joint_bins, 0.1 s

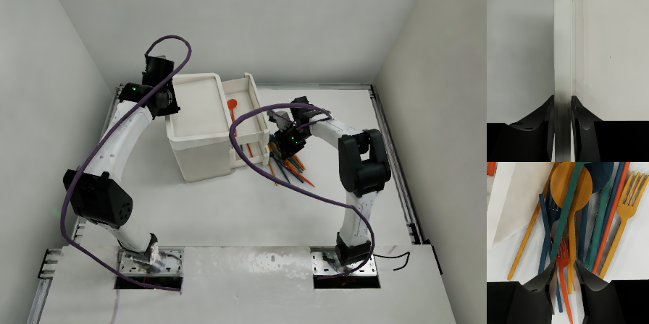R joints 17 114 80 -38 -18 -20, 378 -145 45, 18 37 -91, 66 -73 -17, 16. L joints -14 94 96 -50 -20 -20, 415 254 262, 69 18 -70, 25 -97 0, 15. Camera -175 12 950, 50 0 -87, 1 -100 0

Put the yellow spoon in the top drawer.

128 128 128 128 128 128 46 128 128 128 128 128 128 0
